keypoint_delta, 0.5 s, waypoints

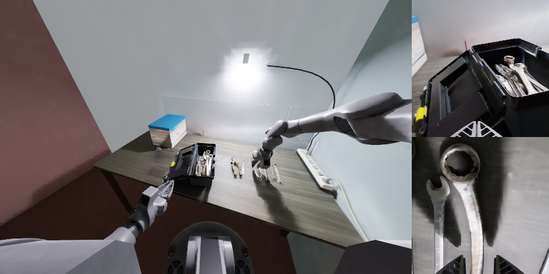R 370 617 622, 5 94 33, -98 -1 18, 26. L -176 522 399, 25 28 93, 95 14 -30, 0. Base. Camera 652, 0 51 86, 100 -1 0

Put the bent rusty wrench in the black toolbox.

R500516498498499504507500501 L501501501499500499499500499 B500500501
